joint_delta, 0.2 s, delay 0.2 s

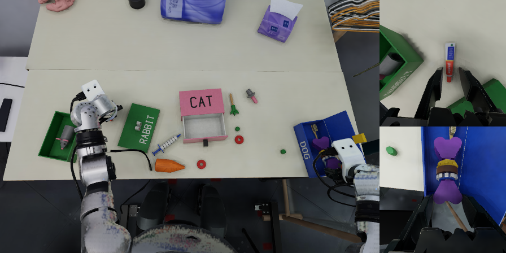R joints -67 -87 77 26 43 47 44, 278 -405 80, 23 -17 -96, 39 -89 25, 51. L joints -49 35 18 41 -68 65 67, 331 333 28, 23 36 -90, 72 -68 -9, 30. Camera 146 34 691, 27 2 -96, 19 -98 3

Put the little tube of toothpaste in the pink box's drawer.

R533520495518524474466459 L508502481520521481460499
